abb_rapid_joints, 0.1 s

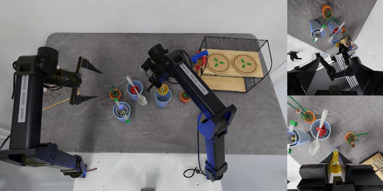R joints 34 120 125 -78 -3 -17, 381 -46 171, 15 19 -97, 77 -64 0, 13. L joints 4 92 105 -93 50 -65, 299 189 308, 14 -75 -64, 88 -21 44, 90. Camera -7 2 887, 41 1 -91, 1 -100 -1
T_ROB_R: MoveAbsJ [33.5,120.5,124.6,-78.2,-2.9,-16.7], vmax, fine, tool0;
T_ROB_R: g_MoveTo 12.7;
T_ROB_L: MoveAbsJ [4.0,91.5,104.9,-93.3,50.1,-65.5], vmax, fine, tool0;
T_ROB_L: g_MoveTo 89.8;

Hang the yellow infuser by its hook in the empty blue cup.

T_ROB_R: MoveAbsJ [33.9,121.7,122.7,-76.5,-2.7,-16.8], vmax, fine, tool0;
T_ROB_R: g_MoveTo 0.0;
T_ROB_L: g_MoveTo 90.5;
